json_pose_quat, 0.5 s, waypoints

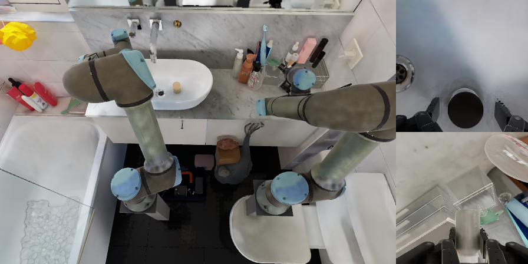R 610 -411 141, 75 -13 -65, 45 82 35, 33. L 578 389 29, -17 -4 -98, -26 96 0, 76. Camera -185 36 988, 45 1 -89, 2 -100 0
{"right": {"position": [0.610, -0.411, 0.141], "rotation": [0.413, 0.289, 0.862, 0.062], "gripper": 0.033}, "left": {"position": [0.578, 0.389, 0.029], "rotation": [0.088, 0.133, -0.987, 0.010], "gripper": 0.076}}

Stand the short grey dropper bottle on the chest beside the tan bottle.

{"right": {"position": [0.688, -0.527, 0.158], "rotation": [0.566, 0.023, 0.824, 0.006], "gripper": 0.000}, "left": {"position": [0.577, 0.389, 0.029], "rotation": [0.088, 0.129, -0.988, 0.010], "gripper": 0.006}}
